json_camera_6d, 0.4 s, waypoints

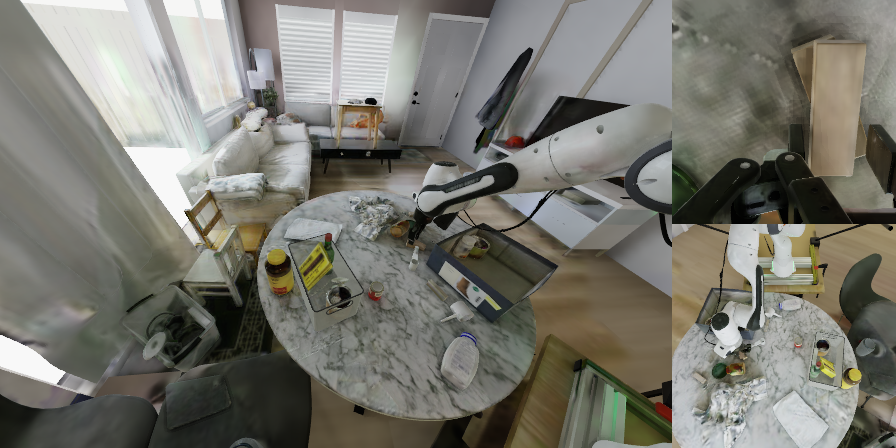R 340 69 861, -5 78 63, -67 44 -60, 41. Camera 609, 5 -78 -63
{"arm": {"position": [0.340, 0.069, 0.861], "rotation": [0.737, 0.453, -0.502, -0.675, 0.436, -0.596], "gripper": 0.041}}

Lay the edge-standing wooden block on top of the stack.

{"arm": {"position": [0.340, 0.045, 0.834], "rotation": [0.773, 0.399, -0.493, -0.634, 0.462, -0.620], "gripper": 0.044}}
